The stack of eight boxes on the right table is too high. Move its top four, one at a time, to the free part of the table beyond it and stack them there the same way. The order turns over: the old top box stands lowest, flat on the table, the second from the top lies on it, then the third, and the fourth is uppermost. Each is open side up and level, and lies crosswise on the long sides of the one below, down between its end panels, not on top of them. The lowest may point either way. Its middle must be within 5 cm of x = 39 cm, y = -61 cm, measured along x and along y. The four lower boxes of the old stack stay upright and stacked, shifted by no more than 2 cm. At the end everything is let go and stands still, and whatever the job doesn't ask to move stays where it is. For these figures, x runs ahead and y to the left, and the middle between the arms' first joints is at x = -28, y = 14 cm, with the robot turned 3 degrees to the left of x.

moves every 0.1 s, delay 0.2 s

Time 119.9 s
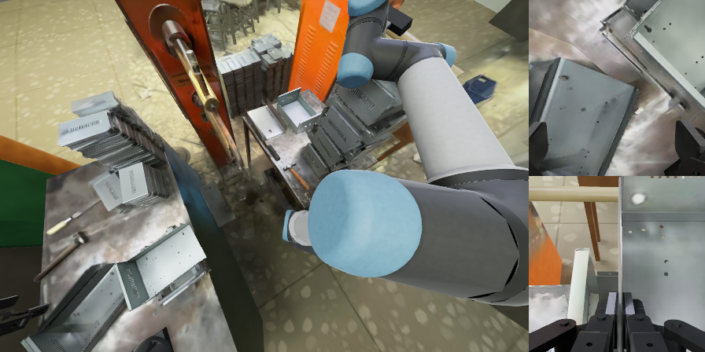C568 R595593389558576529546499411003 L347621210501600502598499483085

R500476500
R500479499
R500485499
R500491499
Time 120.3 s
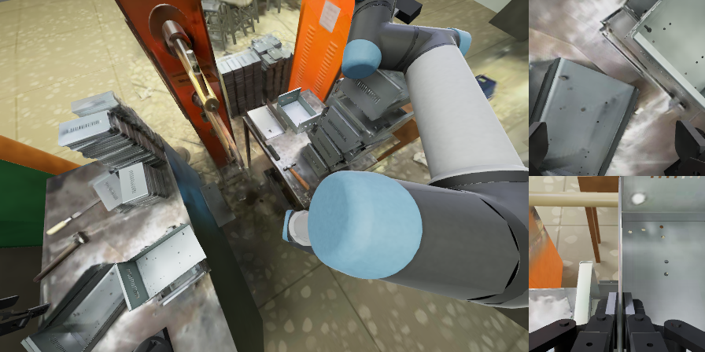C568 R595587389558576529546499411003 L347621210501600502598499483085

R500492500
R500493500
R500493500
R500494499
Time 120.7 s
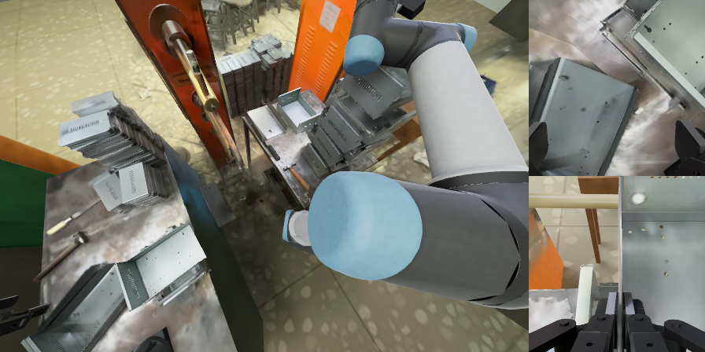C568 R595587389558576529546499411003 L347621210501600502598499483085

R500495499
R500497500
hold
hold
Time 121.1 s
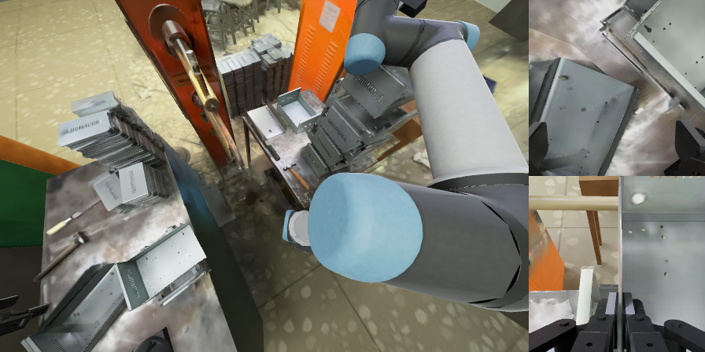C568 R594585389558576530546500411003 L347621210501600502598499483085

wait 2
R499498504
R494495516
R487492534
R479492551
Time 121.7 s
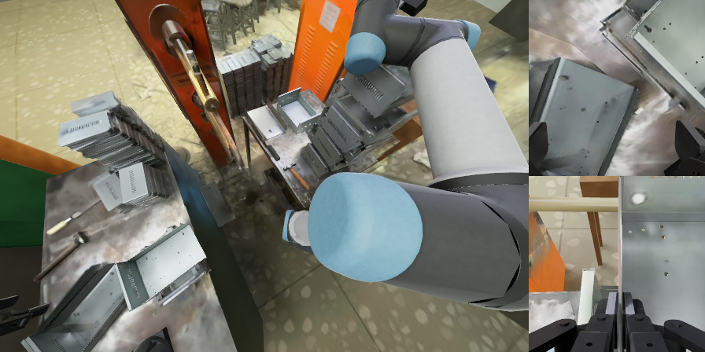C568 R594584391558575530546500411003 L347621210501600502598499483085

R471493563498500500497
R464497569
R457501571
R453507568
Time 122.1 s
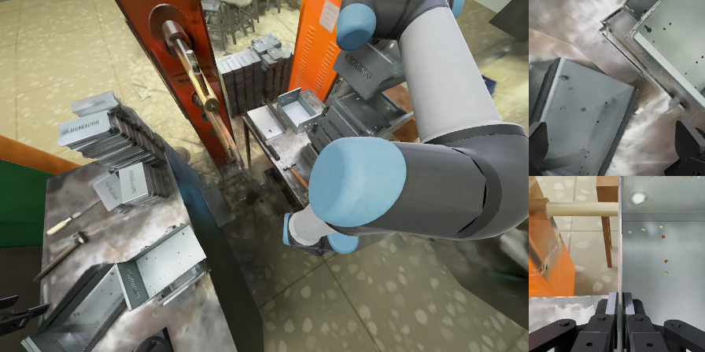C568 R585580412558576529545500411003 L347621210501600502598499483085

R452511561
R456514550
R464513537
R476510523
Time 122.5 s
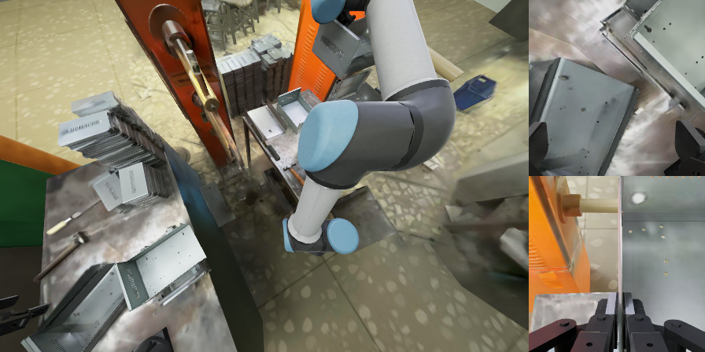C568 R569582434558576530545500411003 L347621210501600502598499483085

R489507510
R497505503
R500504500
R499502500
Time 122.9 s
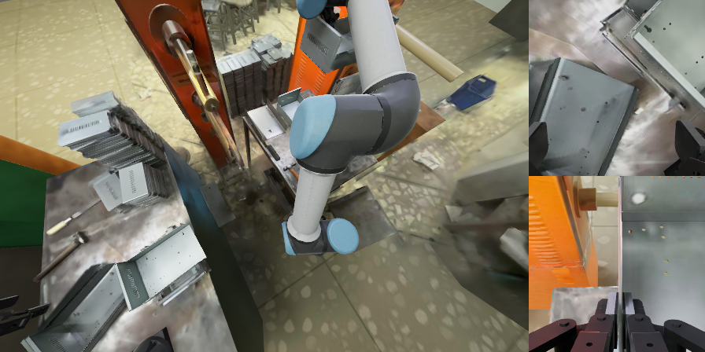C568 R563584440558576529545500411003 L347621210501600502598499483085

R500503500
R500502500
R500502500
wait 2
R498511505500500499497
R492537516
R483574530
R475607537500499499497
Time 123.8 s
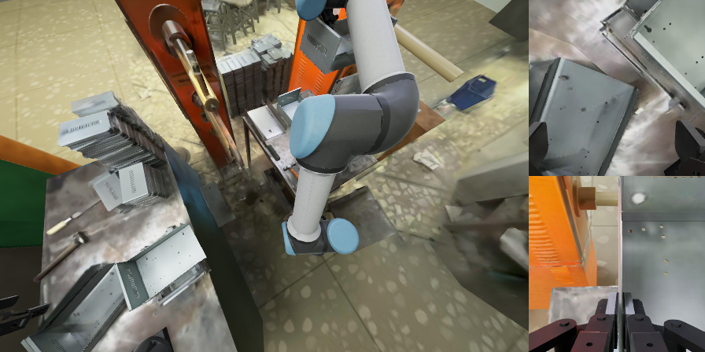C568 R562589442559575529545499411003 L347621210501600502598499483085

R471628535
R470635525501499498497
R473627514
R477606505
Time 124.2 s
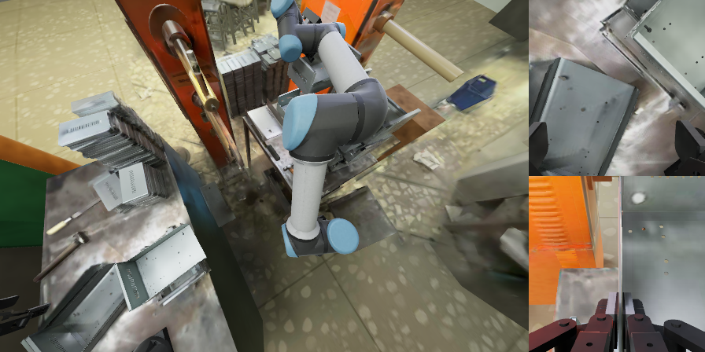C568 R553630454560575530546499411003 L347621210501600502598499483085

R485569500
R493531499
R498508499
hold
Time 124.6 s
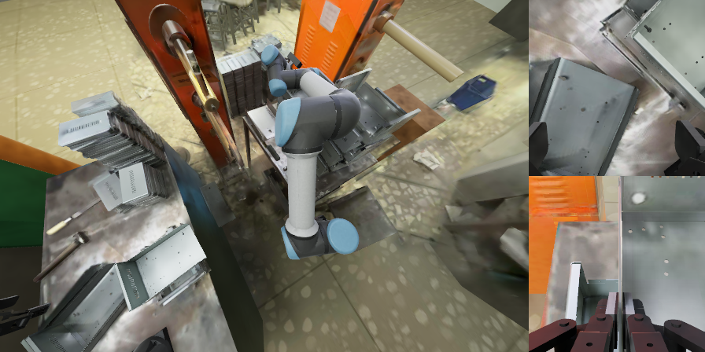C568 R547659455560574531546499411003 L347621210501600502598499483085

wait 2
R500507500
R500512500
R500516500
R500514500
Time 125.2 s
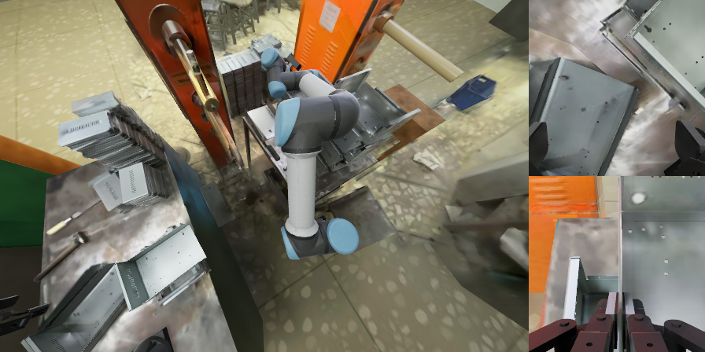C568 R547661455560574531546499411003 L347621210501600502598499483085

R500513500
R500511500
R500509500
R500509500
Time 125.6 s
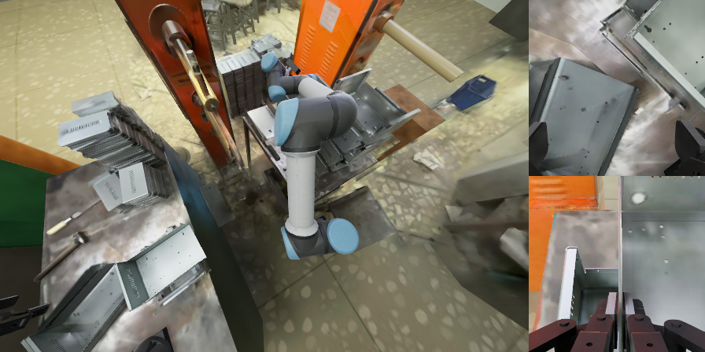C568 R547665455560574531546499411003 L347621210501600502598499483085

R500508500
R500509500
R500507500
R500507500
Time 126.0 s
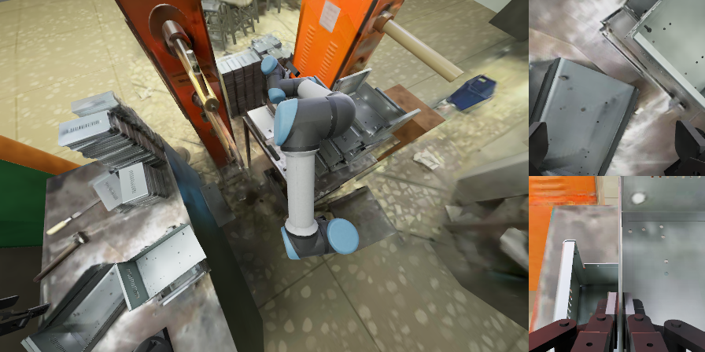C568 R547668455560574531546499411003 L347621210501600502598499483085

R500506499
R500506499
R500506499
R500505500
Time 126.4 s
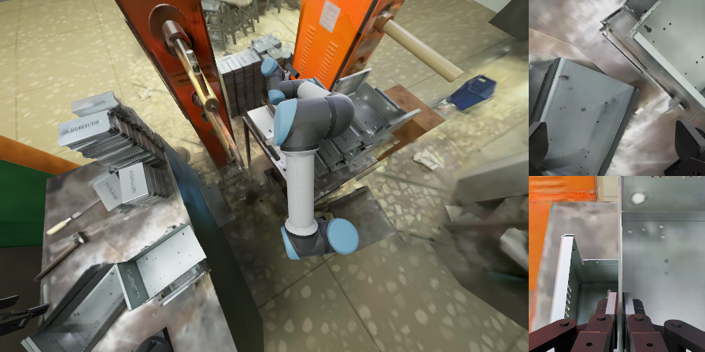C568 R547670455560574531546499411003 L347621210501600502598499483085

R500504500
R500504500
R500504500
R500504500
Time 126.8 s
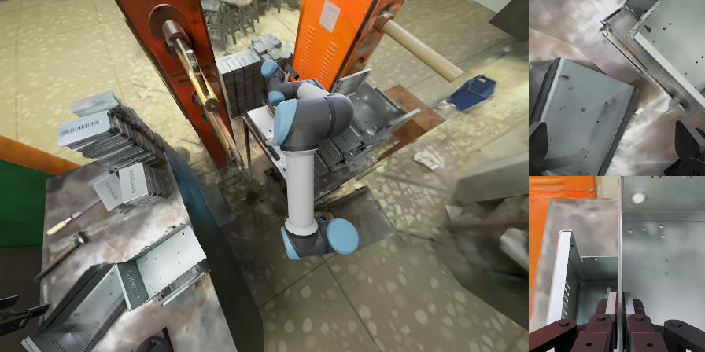C568 R547672455560574531546499411003 L347621210501600502598499483085

R500503500
R500503500
R500504500
R500504500
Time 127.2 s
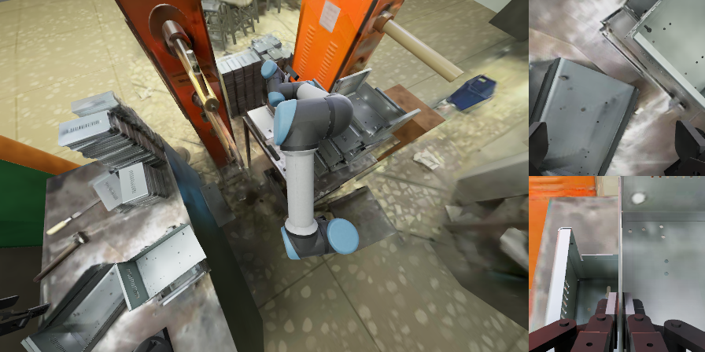C568 R547673455560574531546499411003 L347621210501600502598499483085

R500504500
R500503500
R500504499
R500503499
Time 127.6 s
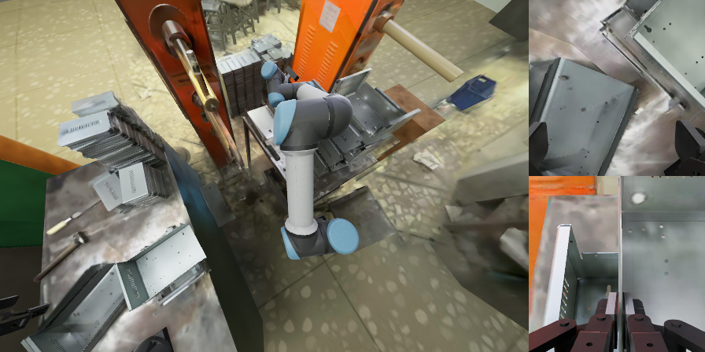C568 R547674455560574531546499411003 L347621210501600502598499483085

R500502500
hold
hold
hold
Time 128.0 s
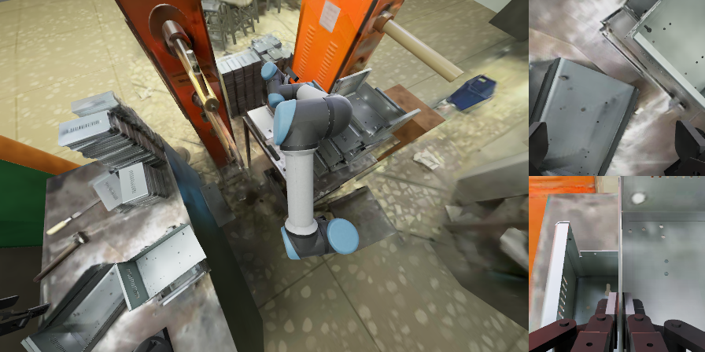C568 R547674455560574531546499411003 L347621210501600502598499483085

hold
R500500500500500500533
R500500500500500500533
R500499500500500500532
R500499500500500500521
R499493499500500500509
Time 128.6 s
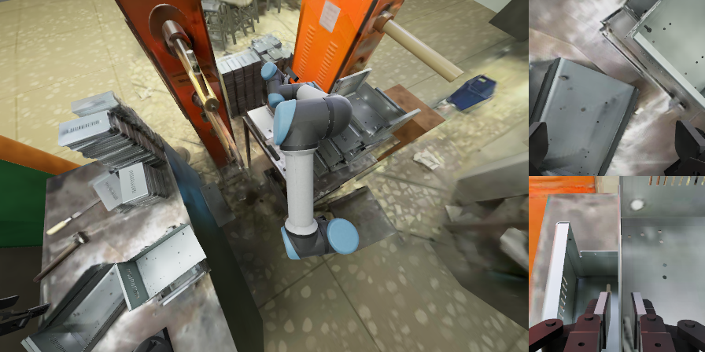C568 R547674455560574531546499411027 L347621210501600502598499483085

R498487498
R497482498
R496482499
R496481499
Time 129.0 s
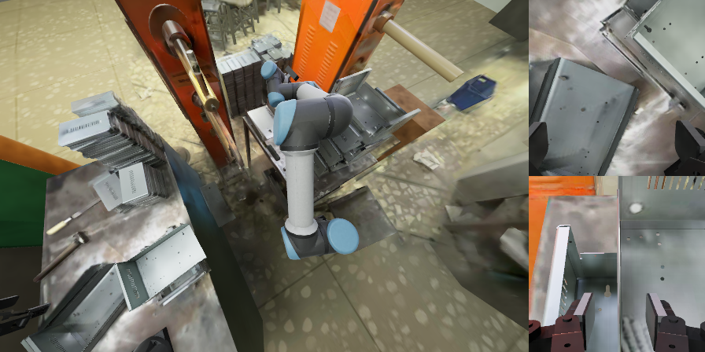C568 R547671455560574530546498411036 L347621210501600502598499483085

R496481498
R498485498
R498491499
R499495500
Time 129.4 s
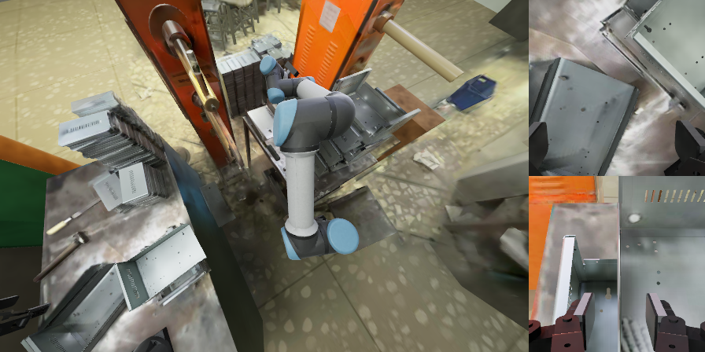C568 R545666454560574530546498411036 L347621210501600502598499483085

R499496500
R500497500
R500497500
R500498500
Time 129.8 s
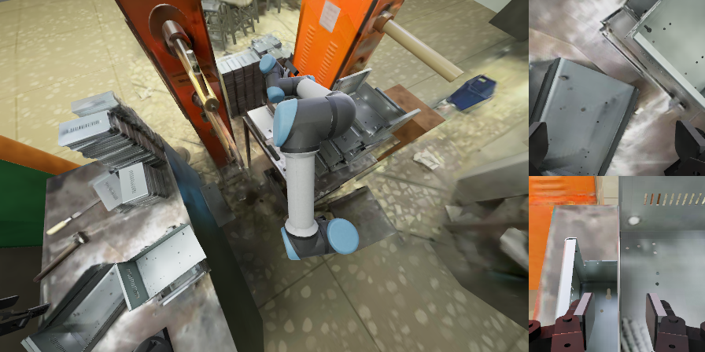C568 R545665454560574530546499411036 L347621210501600502598499483085

hold
hold
hold
R501494498
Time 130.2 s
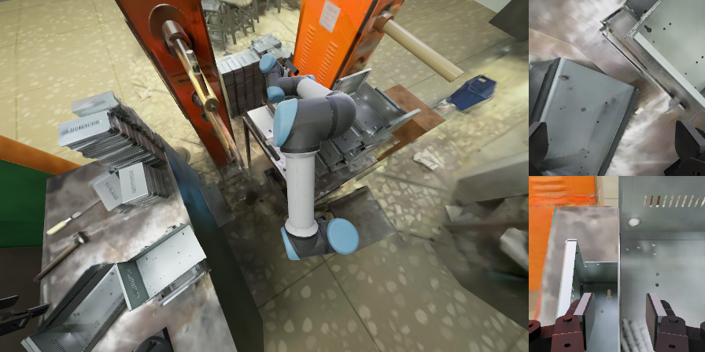C568 R545665454560574531546499411036 L347621210501600502598499483085

R504477492
R508453482
R513430470
R517413457500501501500
R519404445
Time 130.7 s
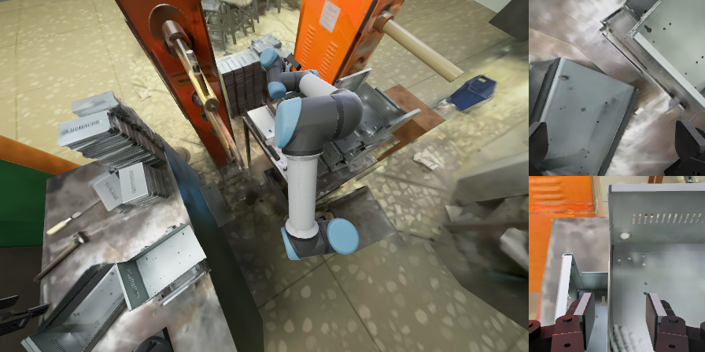C568 R547651449560574531546499411036 L347621210501600502598499483085

R521400432
R522402422499500501500
R523408413
R522419410499501501500
